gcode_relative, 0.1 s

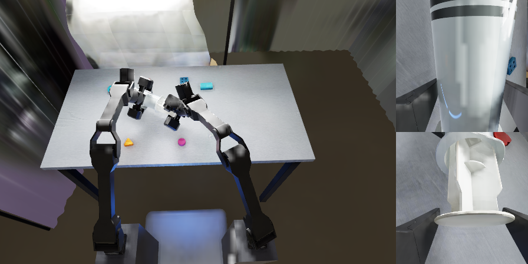R 543 52 78, 51 48 -71, 83 -48 28, 68. L 606 173 81, 52 -29 -80, 70 -38 60, 63. Camera -112 -34 918, 54 -2 -84, -4 -100 0

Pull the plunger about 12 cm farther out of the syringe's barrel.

T1 G91 G1 X-1.4 Y-3.6 Z-1.6 A0.0 B0.0 C0.0 S60.0
T2 G91 G1 X0.0 Y-0.5 Z-1.7 A0.0 B0.0 C0.0 S53.2
